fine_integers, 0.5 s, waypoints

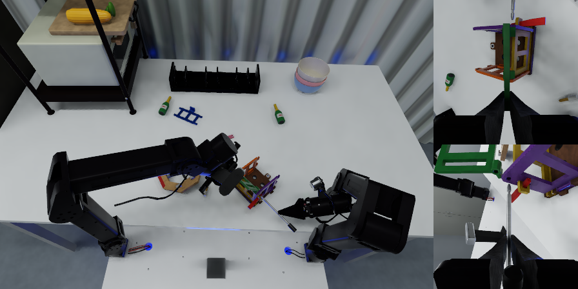R 94 -199 93, -6 93 -36, 31 -33 -89, 5. L 191 -35 174, 32 -46 -83, -58 59 -55, 6. Camera -171 4 853, 56 1 -83, 2 -100 1
9443,-19857,9310,-19146,-3416,-1553,515,19061,-3478,17414,-10556,26770,-8529,572

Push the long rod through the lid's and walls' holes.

9453,-19859,9304,-19152,-3419,-1555,0,19317,-3338,17130,-10431,26655,-8401,0
